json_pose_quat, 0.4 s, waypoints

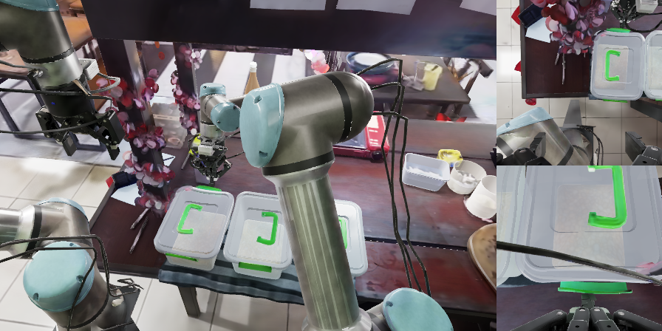R 454 144 121, -31 2 -95, 6 100 0, 0. L 186 303 465, -1 -1 -100, 0 -100 1, 87. Camera -252 -71 899, 72 10 -69, 13 -99 0
{"right": {"position": [0.454, 0.144, 0.121], "rotation": [0.157, -0.029, -0.987, -0.003], "gripper": 0.000}, "left": {"position": [0.186, 0.303, 0.465], "rotation": [0.004, 1.000, -0.001, -0.003], "gripper": 0.087}}

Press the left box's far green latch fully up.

{"right": {"position": [0.442, 0.145, 0.124], "rotation": [0.157, -0.029, -0.987, -0.004]}, "left": {"position": [0.186, 0.303, 0.466], "rotation": [0.004, 1.000, 0.000, -0.003]}}
